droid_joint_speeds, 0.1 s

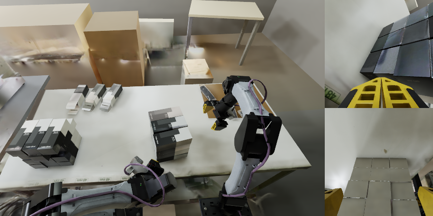R joints -10 111 104 -88 -24 70, 354 -221 179, -1 42 -91, -99 -15 -5, 93. L joints -74 59 24 -26 -53 -116, 183 72 109, 85 -5 -53, 43 -53 74, 0. Camera -95 42 810, 65 -4 -76, -7 -100 -1

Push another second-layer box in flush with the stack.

[0.00, 0.00, 0.00, 0.00, 0.00, 0.00, 0.00, -0.07, 0.51, 0.26, 0.11, -0.06, -0.08, 1.00]
